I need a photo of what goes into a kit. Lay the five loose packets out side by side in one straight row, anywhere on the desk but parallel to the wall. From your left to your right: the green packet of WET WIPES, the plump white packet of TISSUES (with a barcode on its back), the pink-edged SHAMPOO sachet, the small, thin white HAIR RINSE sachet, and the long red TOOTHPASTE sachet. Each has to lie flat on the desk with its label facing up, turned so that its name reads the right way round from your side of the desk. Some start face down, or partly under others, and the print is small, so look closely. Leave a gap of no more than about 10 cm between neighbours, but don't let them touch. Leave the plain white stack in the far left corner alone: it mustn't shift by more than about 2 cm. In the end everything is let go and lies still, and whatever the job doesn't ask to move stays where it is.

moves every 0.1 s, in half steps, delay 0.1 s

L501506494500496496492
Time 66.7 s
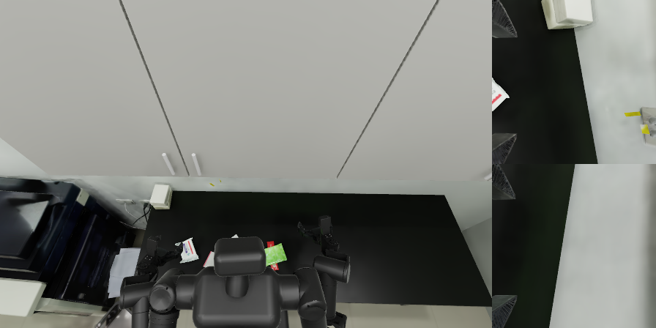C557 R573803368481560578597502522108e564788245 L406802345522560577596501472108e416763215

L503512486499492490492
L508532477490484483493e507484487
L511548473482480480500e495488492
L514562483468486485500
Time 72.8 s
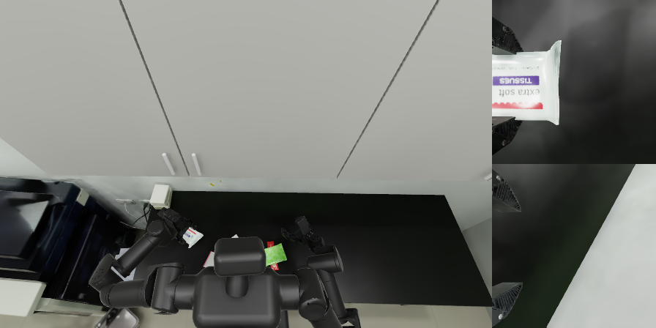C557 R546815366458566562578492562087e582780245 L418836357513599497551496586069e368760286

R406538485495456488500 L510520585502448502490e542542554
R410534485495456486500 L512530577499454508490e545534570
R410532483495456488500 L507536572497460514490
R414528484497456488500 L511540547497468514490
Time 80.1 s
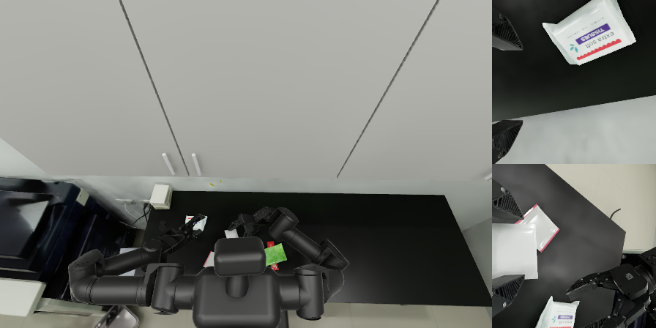C557 R473810347427564476468499595070e582780302 L438821369553557563524419553087e357730283

R491442495495504531490 L520468456538526478500
R480454498497500532490 L518468458536526476500
R470462505497496534490 L518466458536526474500
R460472506497492534490 L512466459538524474500
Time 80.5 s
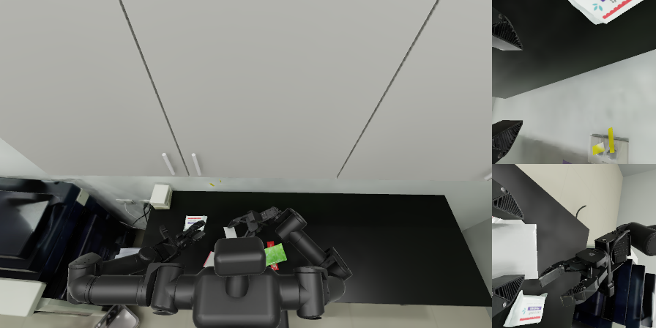C557 R471798346414545475470495595070e582783296 L443811361574525562515403521087e357729282

R457476510499492534490 L506466455538524474500
R453482509499490534490 L504470457537524472500
R453486511501488534490 L506472461539522472500
R455490510501488530490 L511476473539520472500
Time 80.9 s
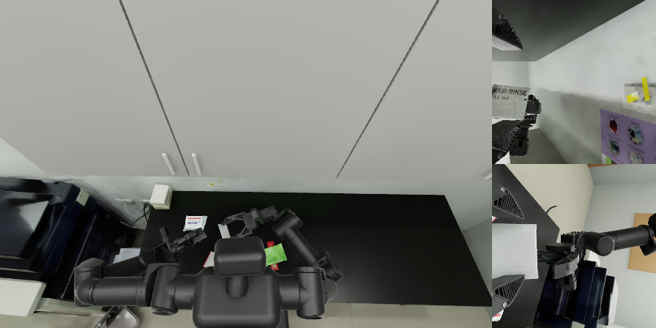C557 R464794348408524469465486593070e573787295 L446802352586491550495401490087e359738281

R459490508500490524490 L514480481540520474500e532596483
R465490508500492520490 L514484495534516479500e535590489
R468492505500492518490 L509492505526510481500
R478494502499496510490 L507496505515506490500
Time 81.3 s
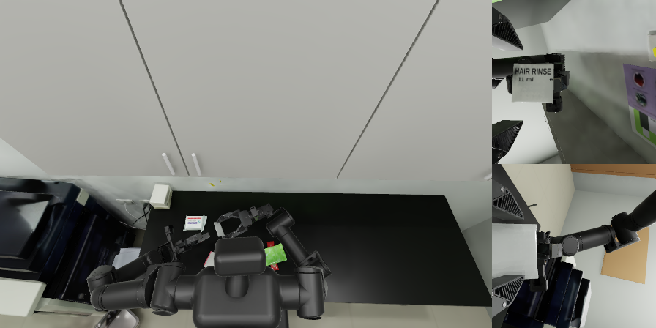C557 R458792350408508462461478590070e564789299 L449798347588462529473410465087e364755279

R486496497e497496510 L503500508
R492494497e505496508
R498502496
hold
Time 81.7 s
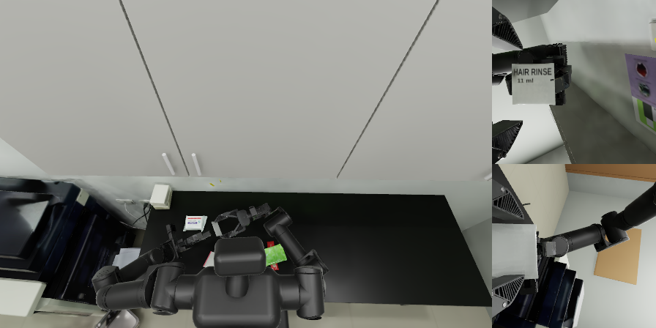C557 R456792350408507462461478590070e562789300 L449797348587460528472411463087e366759280

R498502498
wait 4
L525490508500502500500
L548480515502506500500
L560470518504508498500
L558470518
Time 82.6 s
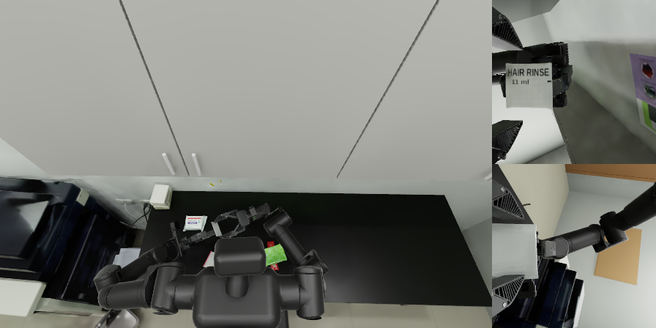C557 R456792350408507462461478590070e562789300 L455796350588461525471411464087e367760281

L541478512
L523484506
L510494503500500500485
L504496502500500500485
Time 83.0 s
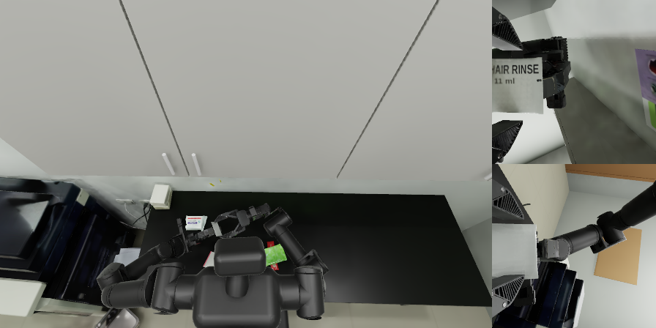C557 R456792350408507462461478590070e562789301 L463792352589460524470412464085e369763282

L502498502500500500475
L500498502500500500482
L500500502500500500489
L500498500500500500492
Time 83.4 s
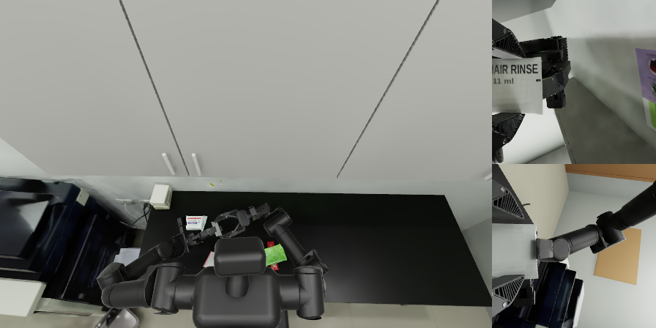C557 R456792350408507462461478590070e562789301 L463792352589460524470412464067e369763282

L500498500500500500492
L500498500500500500492
R500500498500498500521
R500500498500498500521
R502500500500500500517
